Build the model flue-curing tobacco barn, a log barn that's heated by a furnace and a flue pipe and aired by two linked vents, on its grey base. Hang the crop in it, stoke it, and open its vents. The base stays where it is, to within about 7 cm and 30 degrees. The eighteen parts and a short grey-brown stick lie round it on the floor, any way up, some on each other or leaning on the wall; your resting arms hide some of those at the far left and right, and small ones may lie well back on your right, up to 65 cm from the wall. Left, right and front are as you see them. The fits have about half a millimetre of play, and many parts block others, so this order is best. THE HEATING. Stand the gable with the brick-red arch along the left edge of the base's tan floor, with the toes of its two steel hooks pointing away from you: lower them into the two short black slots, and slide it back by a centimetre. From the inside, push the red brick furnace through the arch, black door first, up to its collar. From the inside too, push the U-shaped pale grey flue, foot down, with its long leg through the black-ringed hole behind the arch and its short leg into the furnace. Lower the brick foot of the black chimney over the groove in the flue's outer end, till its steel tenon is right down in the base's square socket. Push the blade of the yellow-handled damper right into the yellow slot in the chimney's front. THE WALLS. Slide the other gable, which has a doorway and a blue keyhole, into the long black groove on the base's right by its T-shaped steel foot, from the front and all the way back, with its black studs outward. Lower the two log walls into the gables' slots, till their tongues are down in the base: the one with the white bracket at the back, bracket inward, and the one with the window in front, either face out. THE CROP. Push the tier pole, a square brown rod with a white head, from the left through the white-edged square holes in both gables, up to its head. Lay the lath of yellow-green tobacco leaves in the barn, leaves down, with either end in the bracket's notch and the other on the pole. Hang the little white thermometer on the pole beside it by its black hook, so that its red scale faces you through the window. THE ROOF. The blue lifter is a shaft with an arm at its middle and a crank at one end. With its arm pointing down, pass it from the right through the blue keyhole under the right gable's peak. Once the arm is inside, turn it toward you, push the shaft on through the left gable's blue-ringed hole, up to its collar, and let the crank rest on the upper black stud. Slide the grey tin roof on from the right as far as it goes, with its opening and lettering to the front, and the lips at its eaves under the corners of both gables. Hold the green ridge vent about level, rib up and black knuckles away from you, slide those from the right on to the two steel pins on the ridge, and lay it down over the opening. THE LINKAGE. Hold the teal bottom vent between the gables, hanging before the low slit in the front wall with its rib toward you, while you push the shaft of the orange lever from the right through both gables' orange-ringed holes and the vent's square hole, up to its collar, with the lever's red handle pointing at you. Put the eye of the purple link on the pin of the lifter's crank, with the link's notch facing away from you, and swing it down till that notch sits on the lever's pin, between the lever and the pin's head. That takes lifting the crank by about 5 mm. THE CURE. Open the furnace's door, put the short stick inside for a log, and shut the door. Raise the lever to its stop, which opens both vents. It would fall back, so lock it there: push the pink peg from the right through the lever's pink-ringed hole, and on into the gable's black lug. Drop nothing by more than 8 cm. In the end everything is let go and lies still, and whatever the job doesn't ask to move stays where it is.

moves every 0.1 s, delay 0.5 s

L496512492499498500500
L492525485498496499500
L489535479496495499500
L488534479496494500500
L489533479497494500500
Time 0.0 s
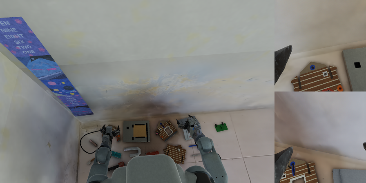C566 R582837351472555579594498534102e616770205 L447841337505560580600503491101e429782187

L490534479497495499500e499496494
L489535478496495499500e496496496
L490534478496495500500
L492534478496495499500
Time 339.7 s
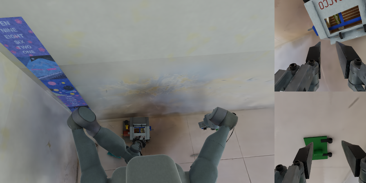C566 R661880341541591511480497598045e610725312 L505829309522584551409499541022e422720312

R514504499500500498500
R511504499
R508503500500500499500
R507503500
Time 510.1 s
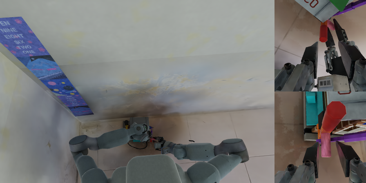C566 R527872314445572541499450586028e631751276 L519846309528596502570478568030e412769281

hold
R511497498
R521493496
R524492495
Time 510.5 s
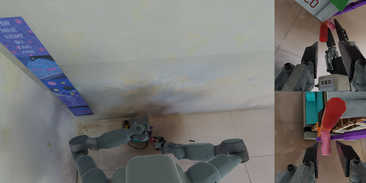C566 R527872314445573541499450587028e632750275 L519846309528596502570478568030e412769281

R517492495
R513494496
R506496497
R505497497
R505496497
R507497497
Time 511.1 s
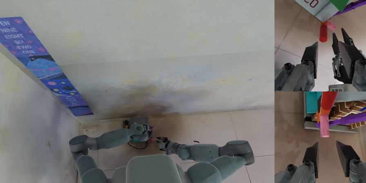C566 R536870313446573542499450587028e635746272 L519846309528596502570478568030e412769281

R506497497
R505497498
R505497498
R504497498
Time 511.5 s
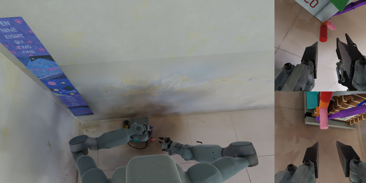C566 R540869312446573542499450587028e637743270 L519846309528596502570478568030e412769281

R502498498
R499498498
R498499498
R498499498
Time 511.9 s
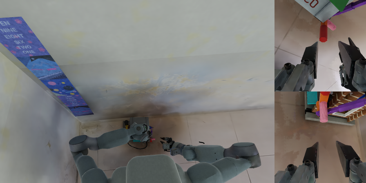C566 R543868312446573542499450587028e639741269 L519846309528596502570478568030e412769281

R499499498
hold
hold
hold
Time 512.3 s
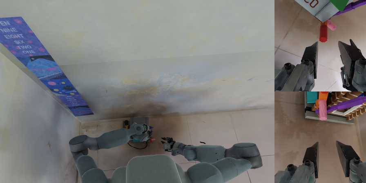C566 R543867311446573542499450587028e639740269 L519846309528596502570478568030e412769281

hold
hold
hold
hold
hold
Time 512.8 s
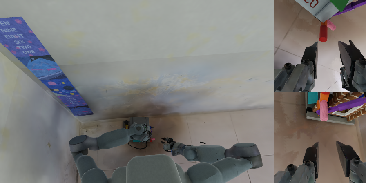C566 R543867311445573541499450587028e639740268 L519846309528596502570478568030e412769281

hold
hold
hold
hold
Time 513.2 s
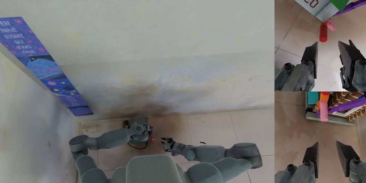C566 R543867311445573541499450587028e639740268 L519846309528596502570478568030e412769281

hold
hold
hold
hold
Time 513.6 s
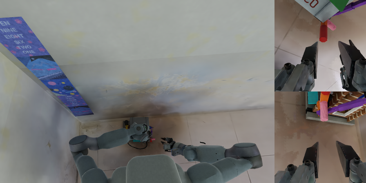C566 R543867311445573541499450587028e639740268 L519846309528596502570478568030e412769281

done
